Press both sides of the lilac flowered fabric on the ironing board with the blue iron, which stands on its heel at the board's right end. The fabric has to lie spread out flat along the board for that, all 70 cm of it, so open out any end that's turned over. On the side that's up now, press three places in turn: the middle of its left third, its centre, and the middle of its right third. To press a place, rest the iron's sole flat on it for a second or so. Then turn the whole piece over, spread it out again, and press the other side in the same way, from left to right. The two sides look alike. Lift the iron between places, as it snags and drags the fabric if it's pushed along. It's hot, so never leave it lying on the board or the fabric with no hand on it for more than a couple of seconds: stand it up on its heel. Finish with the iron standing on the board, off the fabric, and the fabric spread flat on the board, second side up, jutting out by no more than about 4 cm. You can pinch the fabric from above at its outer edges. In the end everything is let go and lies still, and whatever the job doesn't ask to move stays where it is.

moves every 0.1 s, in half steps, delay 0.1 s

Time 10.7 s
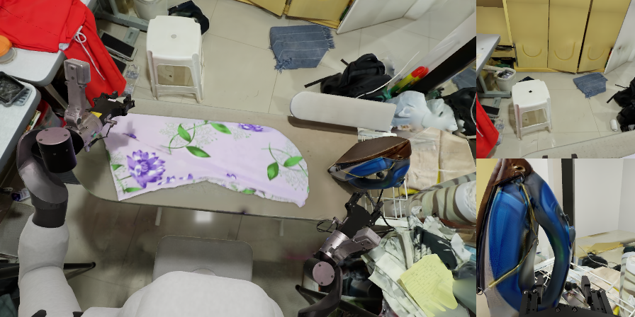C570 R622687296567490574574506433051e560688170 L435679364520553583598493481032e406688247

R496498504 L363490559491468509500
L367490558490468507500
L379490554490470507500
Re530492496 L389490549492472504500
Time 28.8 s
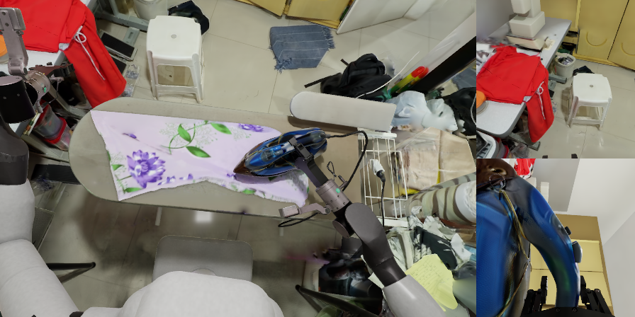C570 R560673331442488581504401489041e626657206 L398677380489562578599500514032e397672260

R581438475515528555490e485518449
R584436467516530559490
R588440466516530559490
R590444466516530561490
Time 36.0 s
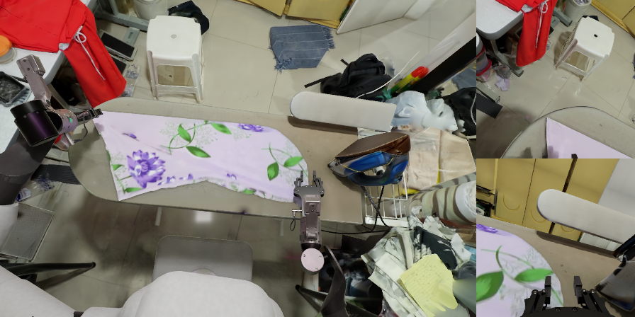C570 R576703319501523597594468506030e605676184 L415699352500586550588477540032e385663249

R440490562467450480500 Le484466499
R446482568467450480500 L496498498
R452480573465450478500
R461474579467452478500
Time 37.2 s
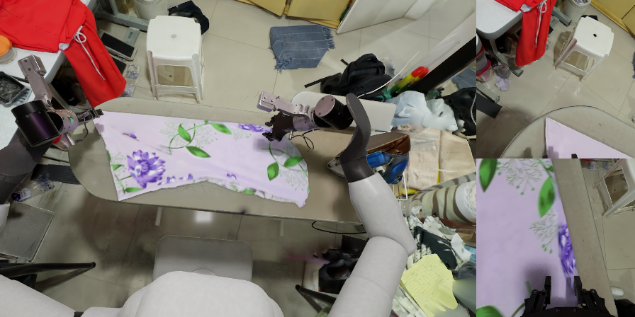C570 R546703356456589512519496598030e602651269 L416699352501586551588476540032e382656248

R488480537489486491500 L496498500
R503490518496494494500
R509492509
R504496502
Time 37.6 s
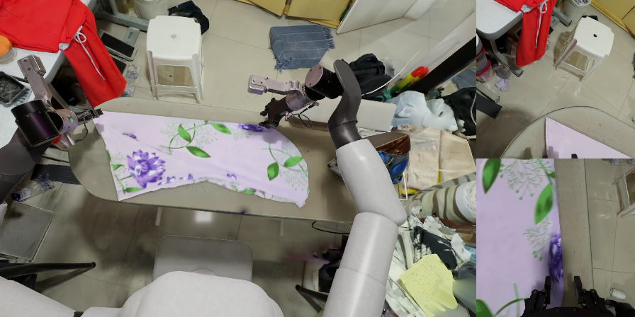C570 R545701360459591505513500599030e591639280 L415699352500586551589476540032e382654248

R500496502
R500496502
R498496500
hold
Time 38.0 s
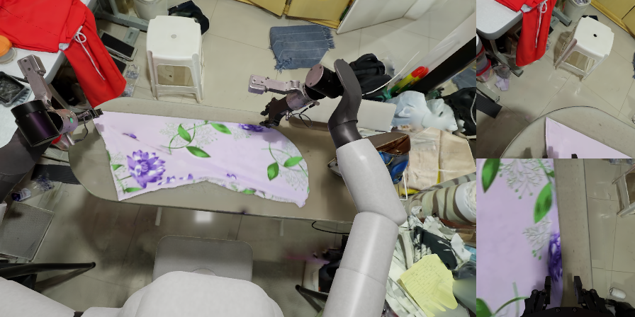C570 R545700360459591505512500599030e591639280 L415699352500586551589477540032e382654249

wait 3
R502508500 L497510508496500498500
R504518500 L491520517494500496500
R506540498 L484542533490500495500
R506556496 L479556547488500493500
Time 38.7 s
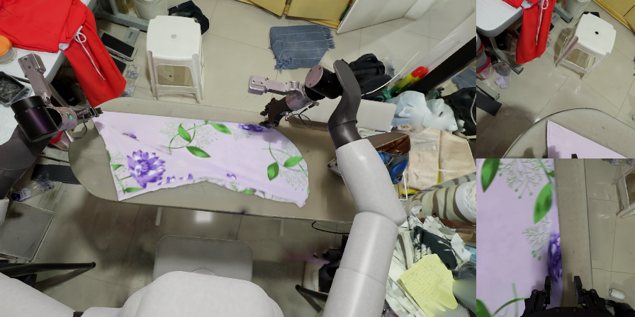C570 R545703361459591506512499599030e591640280 L413703356502588547588476541032e384656252

R506554496e500508500 L486552537490500493500
R504546498e498502500 L493538522494498494500
R508534499 L499530508
R500528500 L502528502
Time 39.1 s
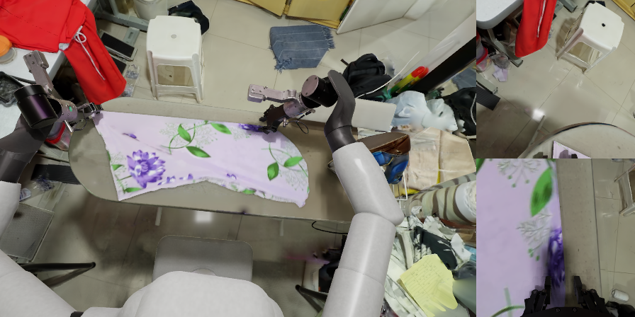C570 R546712360459591505512500599030e590642280 L411712361505590543587475543032e388660257

R498520498500500500470 L502518498500502500468
R498510498500500500470 L502514496498500500468
R498504498500500500481 L502510494498500502480
R502504500498502500491 L498504498498500502490e496492500
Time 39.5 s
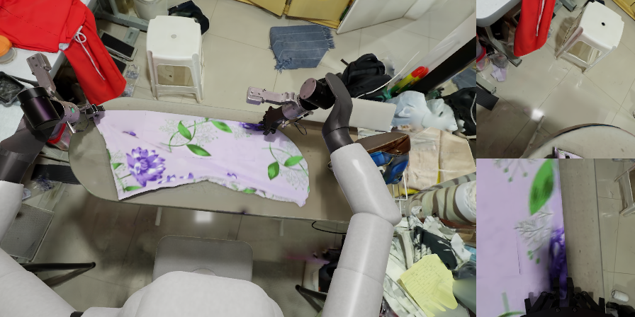C570 R545714360459591505512499599009e590643280 L411714362505590543587475543011e388661257

R502504500498502500491 L498504498498500500490
R500502500500500500491 L498504498500500500490
L498504498
L498504496
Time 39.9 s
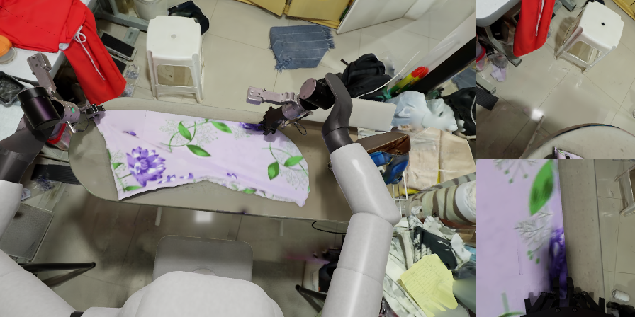C570 R545714360459591505512500599009e590643280 L412714362505590543587475542011e388660257

L498504496
L498504498
L498504498
L498504498
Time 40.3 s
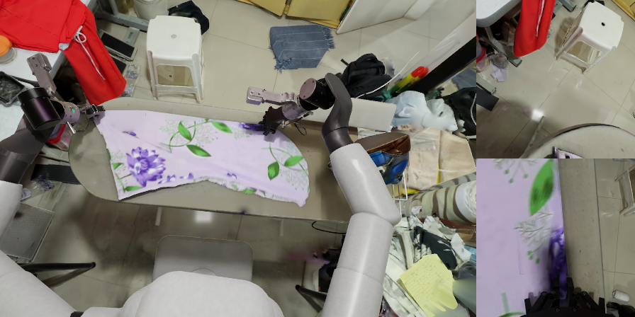C570 R545714360459591505512500599009e590643280 L411714361505590543587475542011e388660257

L498504498
L498504498
L498504498
L498504498
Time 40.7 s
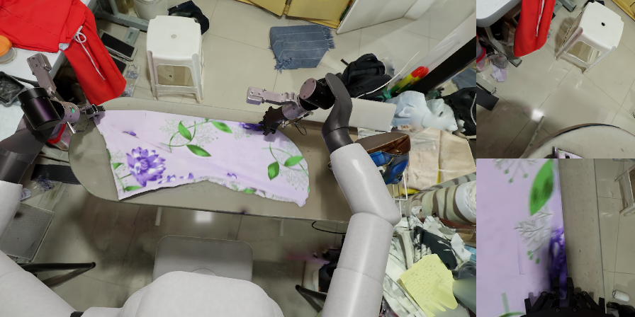C570 R545714360459591505512500599009e591643279 L411714361505590543587475542011e387659256

L498504498
R500488500504500500491 L498490500504500502490
R500474502510500499491 L498476500508500501490
R496444506526500498491 L494446506524500500490
R493422510538500500491 L491422515538500498490
R486410507548500501491 L481416513548500499490
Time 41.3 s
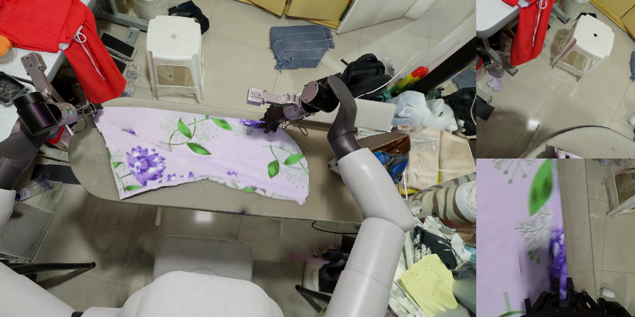C570 R545705362460589520513484598009e599641274 L411705363506582556587468538011e383655250

R482412507552500499491 L477418511554502501490
R480420501550500499491 L474424508550502503490
R482428501548500499491 L474432506546500501490
R488450499534500500491 L482452505532500502490
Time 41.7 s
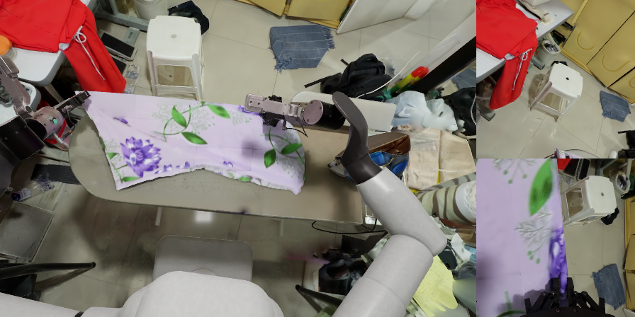C570 R541688364461576552513448585009e611640265 L407688366507555583586455523011e377645238

R492470497520500499491 L486472501518500503490
R500488500508502499491 L494482502510500501490
R502496500 L496492500
R504500502 L498494500
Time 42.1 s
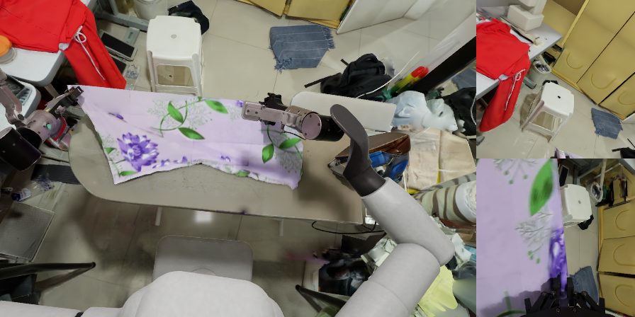C570 R540684363460571558513441580009e614640261 L406685366506549587587455519011e375640234

R504500502 L498494502
R504500502 L498494502
R504500502 L498494502
L498494502
L498496502
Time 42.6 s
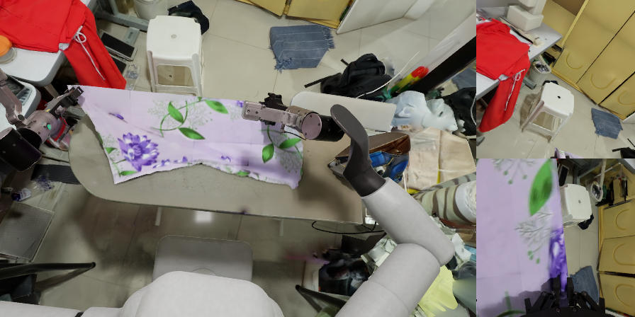C570 R540684364461571558513442580009e614640261 L406685366506549587587455519011e375640234

hold
hold
hold
hold
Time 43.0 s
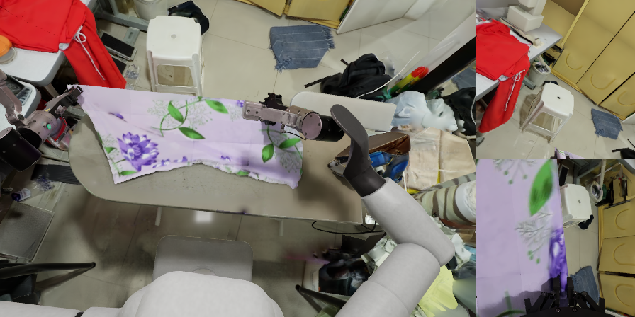C570 R540684364461571558513442580009e614640261 L406685366506549587587455519011e375642234

Le504528494
Le507558490
L498506498e513572487
L496508496e517576489
L494512494e523582489
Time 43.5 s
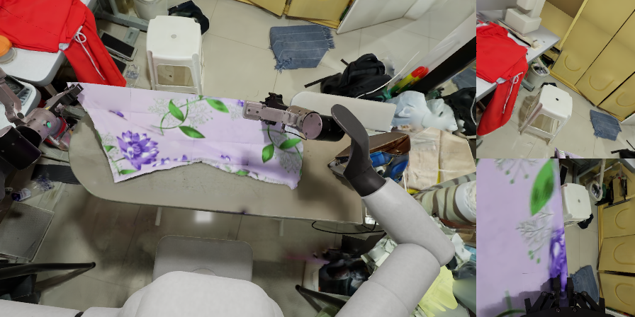C570 R541684364461571559514441580009e614640261 L407682368507547588587454517011e377651233

L489520491e529588488
L489516491e535590490
L487512491e540592494
L490508493e546592497
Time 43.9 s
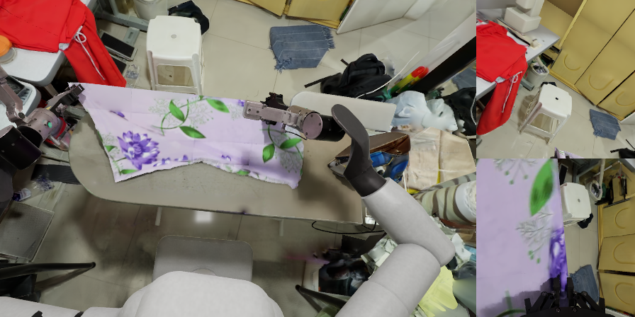C570 R541684364461571559514441580009e614640261 L407684367507548588587455518011e381662233

L490506495e546582501
L490502497
L490502499
L492502499
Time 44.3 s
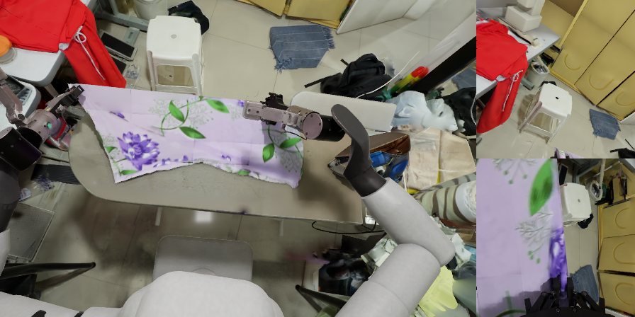C570 R540684364461571559514441580009e614640261 L406685367507548587587454518011e386671233

L494502498
L494502498
L496502500
L496502500
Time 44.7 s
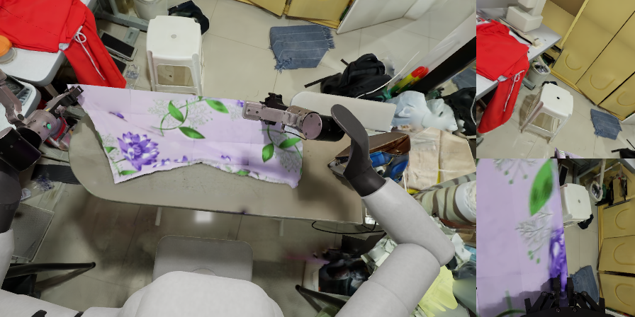C570 R540684364461571559514441580009e614640261 L406685366506548587587454519011e387673233

hold
hold
R494486504506500500491 L490488507506500500490
R487474509512500499491 L481474511512500499490
R467438522528502498491 L462444526526500498490
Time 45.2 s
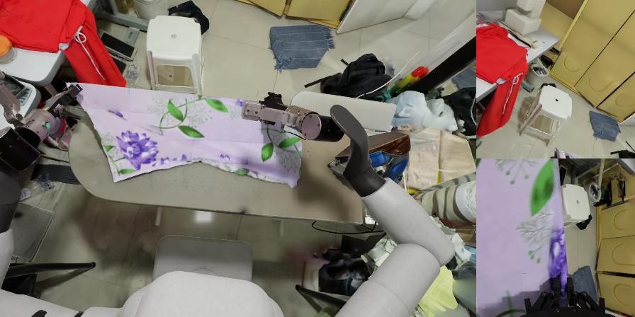C570 R539682364461569561513438578009e613640262 L405682368507544589587453516011e387673233

R452410531540502497491 L444420540538500500490
R436388534548502499491 L429402549546500499490
R432380536552504499491e472518528 L425392553550502497490
R441390548554502497491e464524532 L432398566552500497490
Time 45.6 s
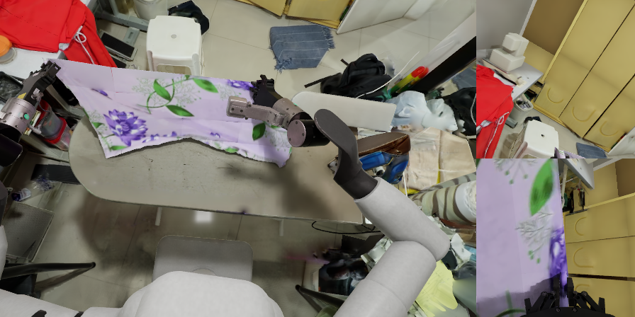C570 R528661372464545581513416553009e610641265 L394661377510512599587450497009e388673237

R452406559552502499491 L445414578552500497492
R481442583548504499491 L474448596546500495492
R500464598546504499491 L493470611544500493492
R517514577534504498491 L508512590536502494492
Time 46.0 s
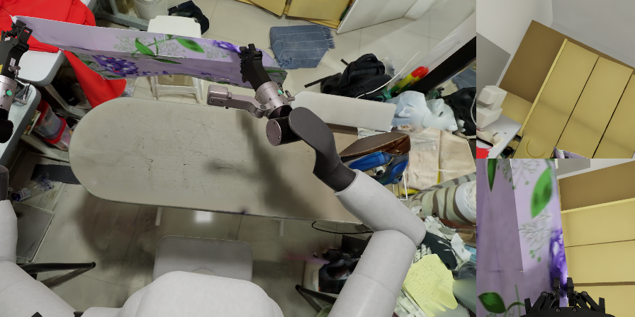C570 R521646387464513593512402518009e603647270 L387647395511476596586454478009e394674251

R515544549526504498491 L508542560528500494492
R510578505518502499491e489564485 L503578512518500495492
R508598473514502499491e500574470 L501600478512500495492
R503590426510500501491 L496592430508500496492
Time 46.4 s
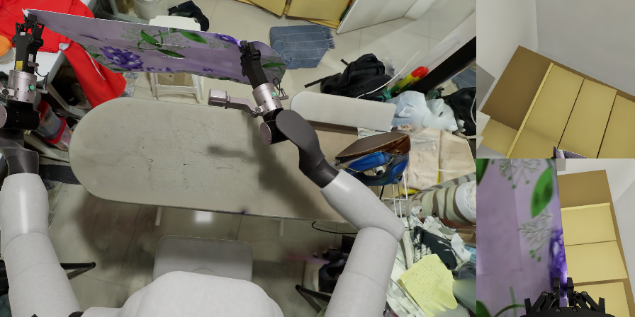C570 R521658389465497594511401501009e601656269 L387658398511459590585457470009e403678260

R503568394510498501491 L496576398508500496492
R502550376510496499491 L498556376508500498492
R504544370508496499491 L498550368506500498492
R506536365506496500491e547530419 L499544364506500500492
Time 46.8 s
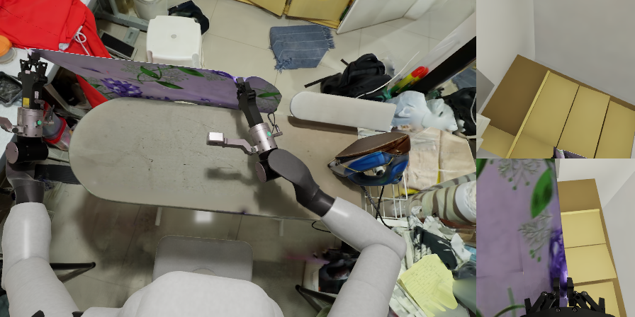C570 R521668366462489592511401493009e608664257 L386668375510452587585458467009e402686242

R505536363504496500491e543528413 L501542364504500500492
R520536370504498502491 L516542371504502498492
R532534378506498502491 L528542376504502498492
R551540387506500500491 L547548385502500496492
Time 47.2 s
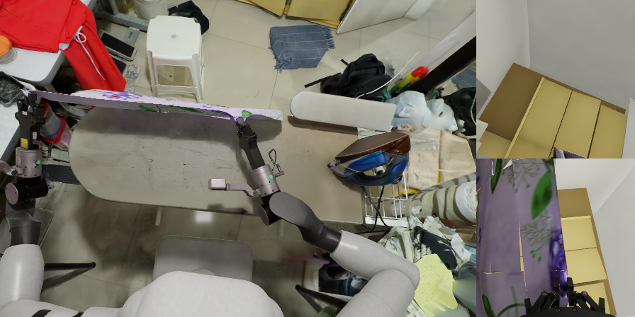C570 R523674339459484590511401488009e617666240 L389674349511447584585461464009e402689219

R563542394506502500491 L559550392502500496492
R574544399506504500491e536470410 L570550397502500496492
R576546401506502500491e533466416 L572548401504500498492
R573548411508504499491 L569550412506500498492
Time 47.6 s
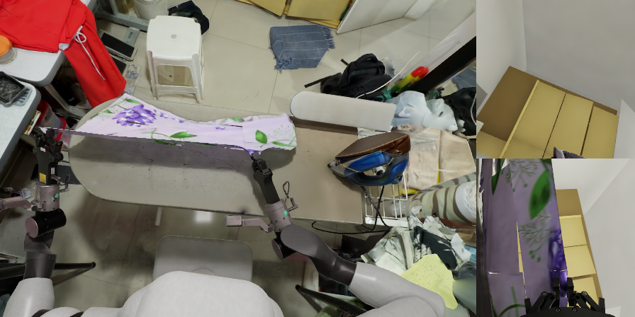C570 R537681318460478589512402481009e624662225 L402682328511444582585462463009e408690203

R567548422510506499491 L563554424506500496492
R562550434512508499508 L556552436506500494506
R556548442514508497500 L551552445506500496500
R536538462514506497514 L530546464510498495514
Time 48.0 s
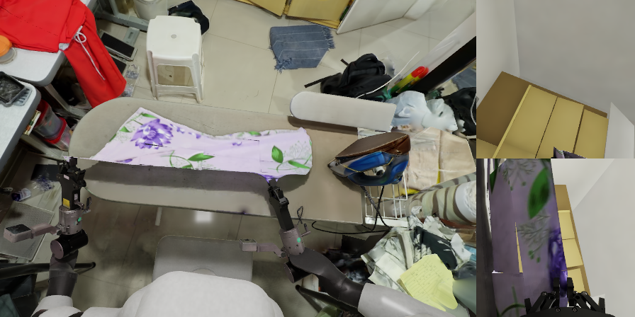C570 R549689304464469588510405471010e626659217 L415691314512438578584465459009e417693196

R519528477512504497513 L513540477512498495514
R505518482498502500525e495512478 L507522482508500496510
R499514480486502503517e502492472 L505510480
R498512472476500503527 L501502460496500498500
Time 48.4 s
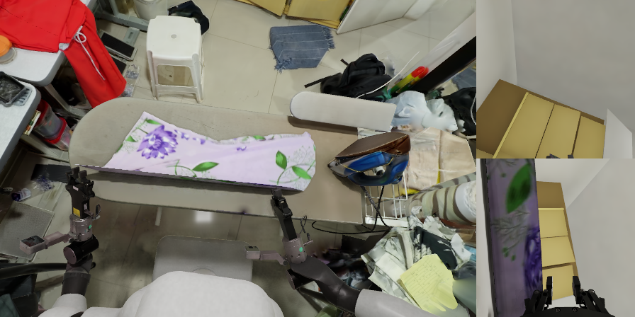C570 R551694299465469589509405470036e626660214 L416696309509434575584465459022e423694195

R498514466472496504518 L500500444
R497514460478492501522 L496500442492502499500
R495516456484490501513 L497498448490502499500
R495524450490488501508 L489494459488502499500
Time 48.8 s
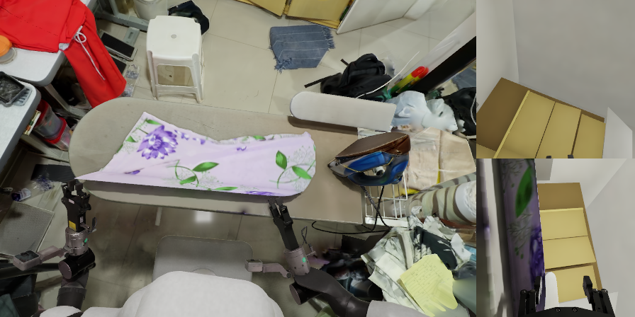C570 R551698292462483591510402486062e628654211 L414695299509437577585464460022e422690187

R495530446496486502500 L484490469488502499500
R503536446500486500500 L481490479490502499500
R509534445502486500500e497506480 L479492485490502499500
R523524458506494502492e497506478 L481494491492500499500e479474483
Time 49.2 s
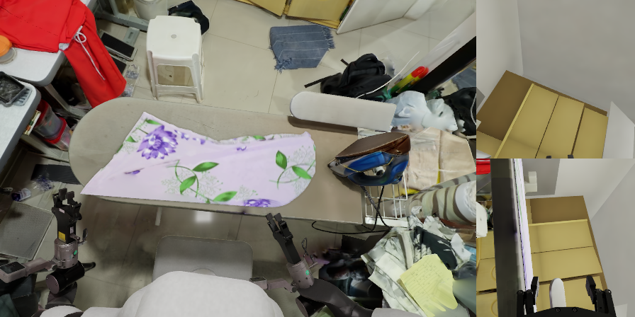C570 R550703281452483586512402487064e628652210 L410693295510443582584461463022e419683180

R540516471508504501492 L486494495494500498500
R525508486504504502494
R506502496
R498498500
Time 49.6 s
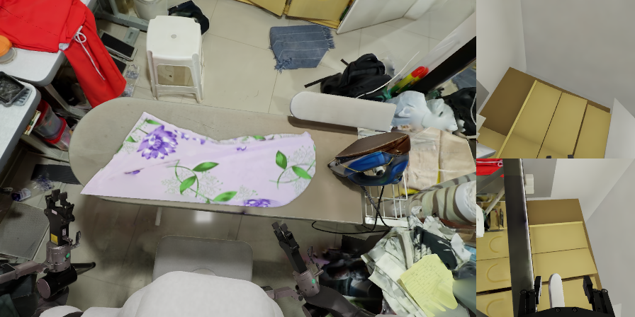C570 R555706277453480586512402484056e628652207 L408692294509445583585461464022e416680178

R500496502
hold
hold
hold
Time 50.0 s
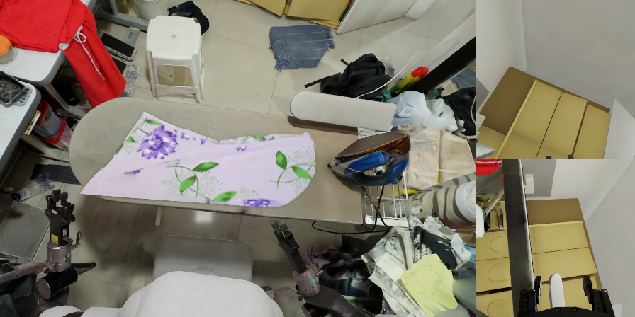C570 R555705277453480586512402483056e628652207 L408692294509445583584460464022e416680178

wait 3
R510494499500504506500 L490494501494500500505
R518488501499506514500 L482486499488500501505
R540476499498514532500 L460468499474502504500
R562464498501520546500 L440458498462502504500
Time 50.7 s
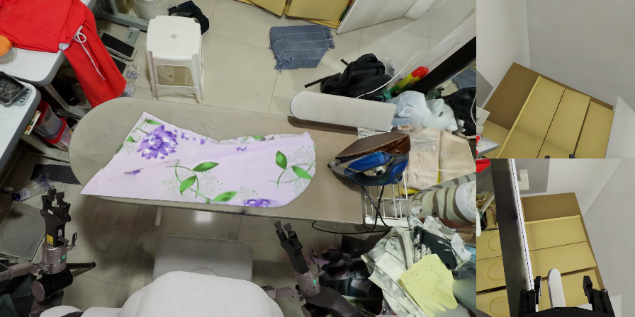C570 R559702278460474588523404482056e626653202 L403690294509454588584456469026e412671174

R584458493498528558500e451516355 L434450496456502507500
R604456489496534564500e443508355 L438450496456502505500
R614456495496538568500e442504379 L458462495468504504500
R604462501498536562500 L474476496480502505500e515466479
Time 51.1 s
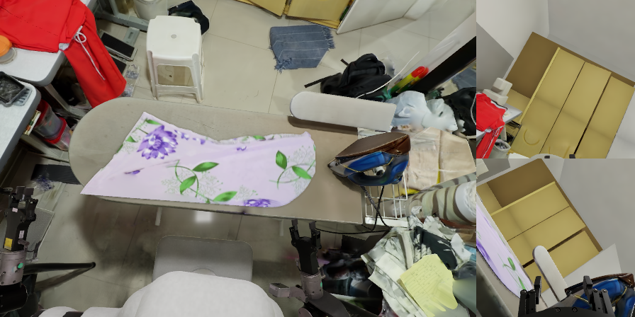C570 R577693278492464593558422475056e619656184 L390681294510480597585451481026e406652167

R587468517504532560500 L488490499490500503500e531512482
R582472525506530560500e453528453 L492490499
R585478539508532560500e439546452 L498494502
R591482544510536560500 Le518526497
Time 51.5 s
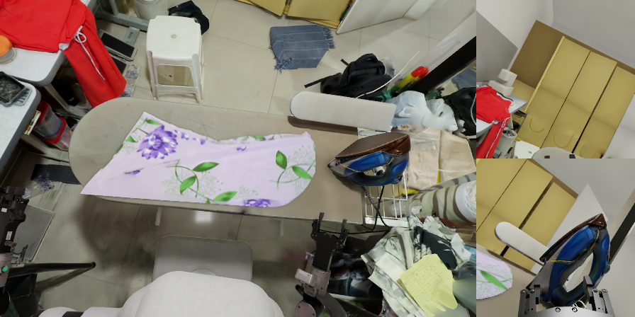C570 R595688283530468590578454458056e610661174 L389680294511485598586451483026e408650165

R588486555512536557500 Le524532495
R584488563514534557500e428588503 L496496500
R576488563513530551500e416596509
R577488553513532549500
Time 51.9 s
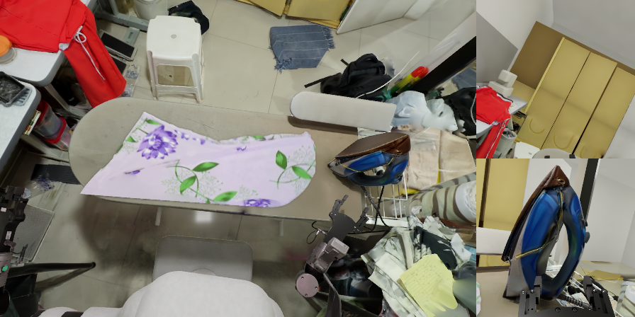C570 R613689295561482577577489437056e600674174 L389679294510484598586451483026e411653164

R553488541510522533500 Le522528497
R530486528507512520500 Le526530496
R513494513503506510500e471526510 L496496500
R504494506e474516500
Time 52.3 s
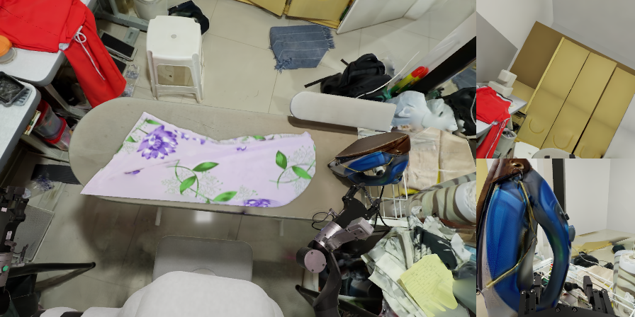C570 R621687300572491569570505428056e593684178 L389679294510484598585451483026e413656164

hold
hold
hold
hold
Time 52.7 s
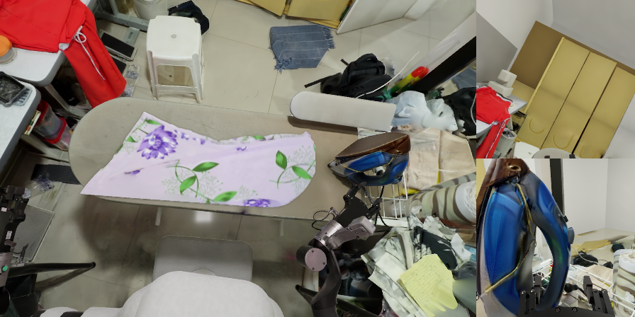C570 R621687300572491569569506428056e590685178 L389679294511485598586451483026e413656164

hold
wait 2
R511498511
R521496523
R538492536
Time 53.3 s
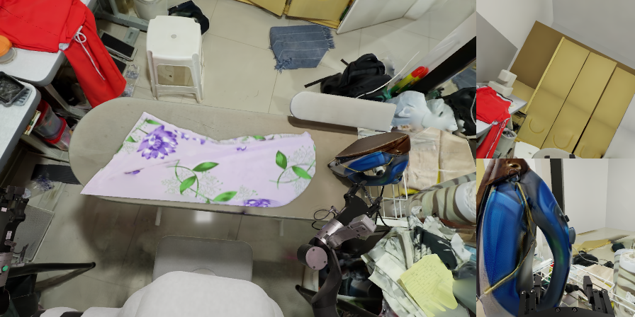C570 R623687303572492569569506428056e591687180 L389680294511485598586451483026e414656164

R549490547e506520540
R543488539e502518536
R534492528
R517496515502502500460
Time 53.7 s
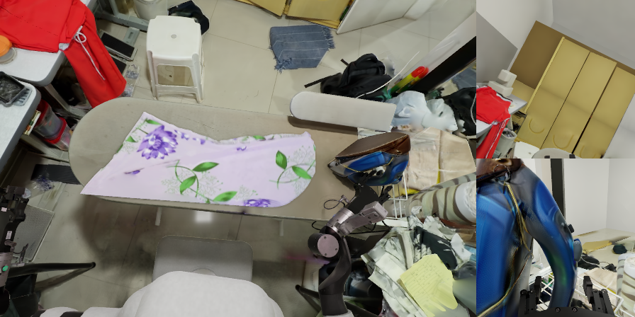C570 R631686310572491569569506428056e592689185 L389680294511485598586451483026e414656164

R506496506500502498460
R500500502500500498460
R500500500500500500460
R500500500500500500460
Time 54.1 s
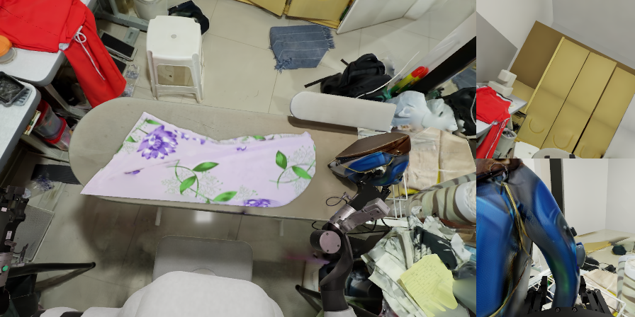C570 R631686311572491568569505428040e593689187 L389680294511485598586451483026e414656164

R500500500500500500460
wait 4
R500484500500498494490
R500470500499494488490
R490442501500486476490
R480416501502480468490
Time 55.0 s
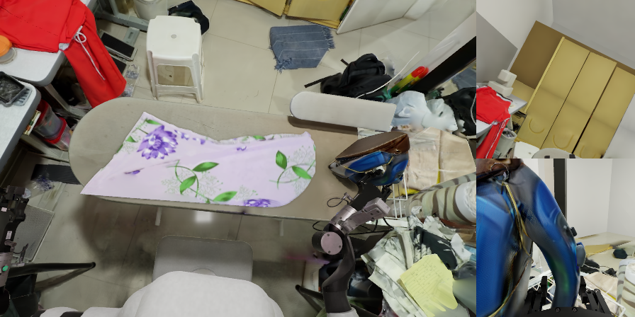C570 R631683311569487572572498431040e595687185 L389680294511485598586451483026e414656164

R440418504508476467490
R406432504512476469490
R374444508512472473490e493498490
R366446508512472471490e492504497
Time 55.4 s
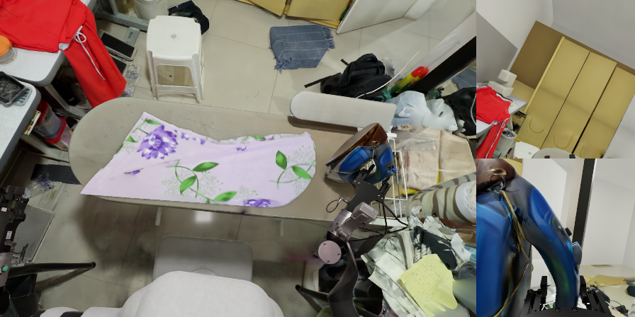C570 R615672312551472581581482444041e599682182 L389680294511485598586451483026e414656164

R362444507514472473490
R362444507514470473490
R362440509514470471490
R362444509512472471490e497514520
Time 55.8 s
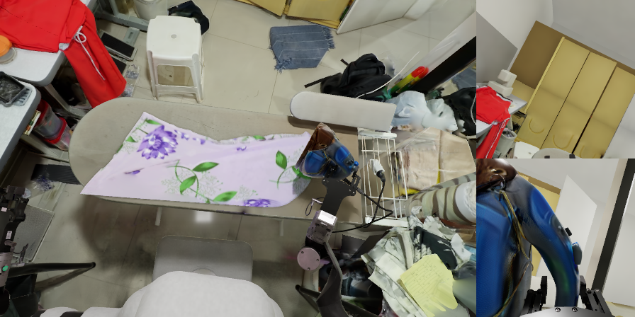C570 R587665314526459588585466459041e599683184 L389680294511485598586451483026e414656164

R362450509510472469490e491520523
R366454506512474469490
R368458508512476467490
R365464513510476467490
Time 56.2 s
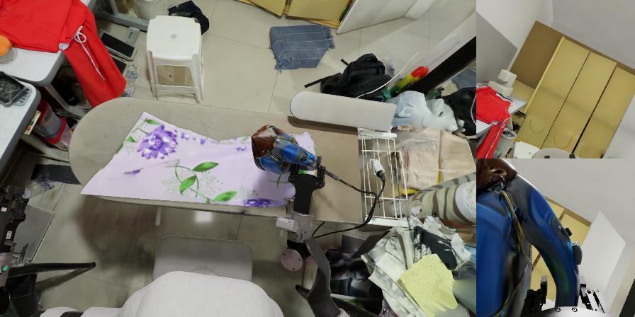C570 R559661317498454589580447474041e599686189 L389680294511485598586451483026e414656164

R365470513508476465490
R367472512508478463490
R369476514508480461490e480530557
R369480516508480461490e474532562
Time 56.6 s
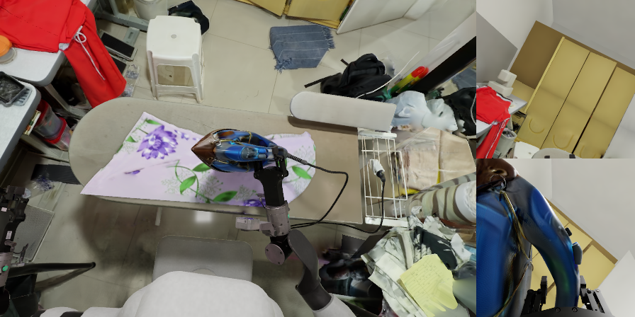C570 R531661320470459586564424486041e598690201 L389680294511485598586451483026e414656164

R369482516508480463490
R367482518508480461490
R367482518507482459490
R367480518507482459490
